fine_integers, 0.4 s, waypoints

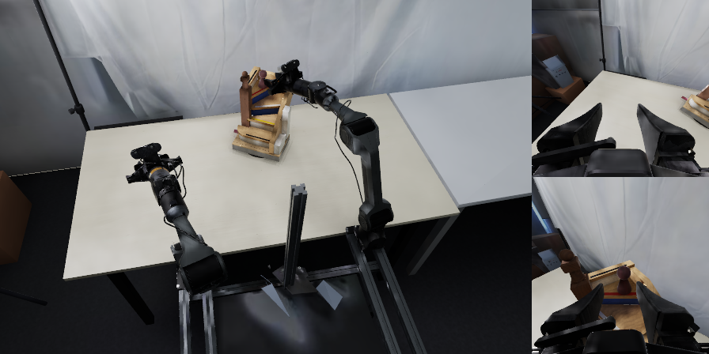R 578 -74 293, 80 54 -25, 56 -83 -1, 52. L 248 377 285, 86 29 -43, 31 -95 -1, 53. Camera -560 166 1146, 62 -12 -78, -18 -98 0
57790,-7396,29276,-21358,-6393,-16446,5187,24761,37654,28511,-24848,-3921,-15700,5332

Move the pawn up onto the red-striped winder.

47327,-8494,29767,-22563,-6097,-15121,5184,24760,37648,28509,-24847,-3929,-15710,5380
